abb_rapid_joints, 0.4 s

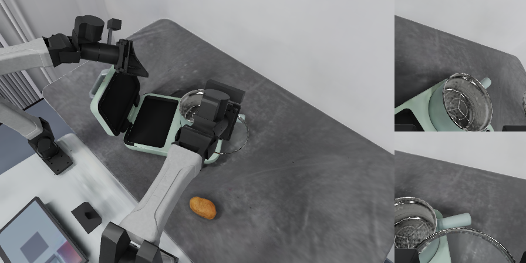R joints 17 79 74 -27 0 1, 385 -181 262, 82 25 -52, 29 -96 -1, 27. L joints -16 74 66 -18 16 -31, 356 129 273, 75 -50 -42, -22 -80 56, 22. Camera -10 -447 918, 41 38 -83, 68 -73 0
T_ROB_R: MoveAbsJ [17.3,78.5,74.1,-26.8,0.2,0.8], vmax, fine, tool0;
T_ROB_R: g_MoveTo 26.7;
T_ROB_L: MoveAbsJ [-16.2,74.2,65.7,-17.7,15.8,-30.8], vmax, fine, tool0;
T_ROB_L: g_MoveTo 22.4;

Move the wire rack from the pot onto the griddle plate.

T_ROB_R: MoveAbsJ [17.2,78.5,74.0,-26.8,0.2,0.8], vmax, fine, tool0;
T_ROB_R: g_MoveTo 0.0;
T_ROB_L: MoveAbsJ [-27.8,83.8,73.0,-19.3,1.5,-22.2], vmax, fine, tool0;
T_ROB_L: g_MoveTo 17.6;
